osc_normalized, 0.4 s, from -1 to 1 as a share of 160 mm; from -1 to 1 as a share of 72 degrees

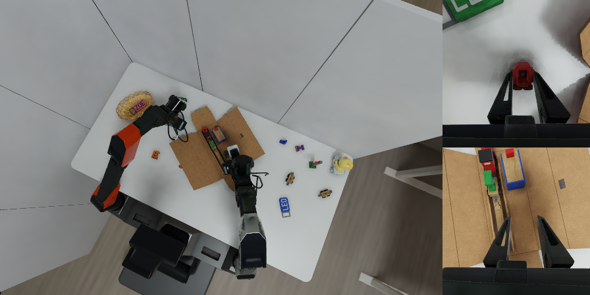R 404 -99 93, 54 46 -70, 66 -75 2, 35. L 464 199 13, 26 -4 -96, -12 -99 1, 26. Camera 224 -130 1103, 19 8 -98, 41 -91 0

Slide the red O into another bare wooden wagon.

[0.091, 0.011, 0.096, 0.254, 0.086, -0.207, -0.14, 0.012, -0.043, 0.233, -0.012, -0.019, -0.006, 0.69]
